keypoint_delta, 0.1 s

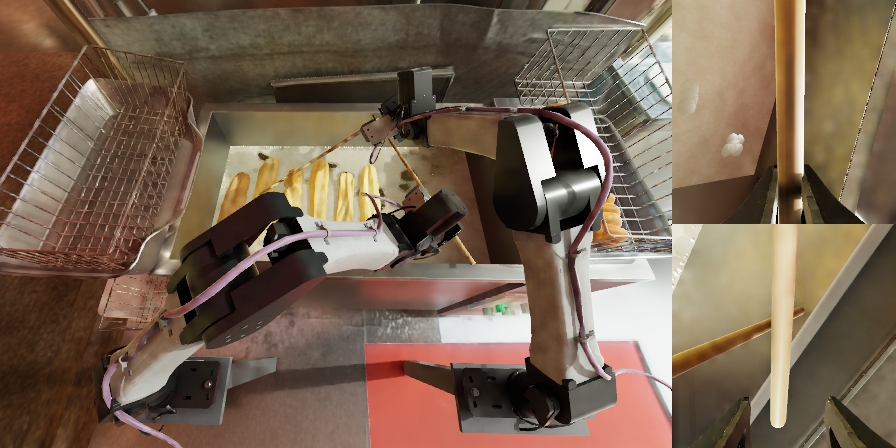R 142 527 568, -11 60 79, -53 -71 46, 37. L 242 546 248, 68 61 41, 55 -79 27, 9. Camera 735, -1 91 42, 100 1 0

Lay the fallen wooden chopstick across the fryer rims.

R497509510496499498504505497 L500500500495507497505493503
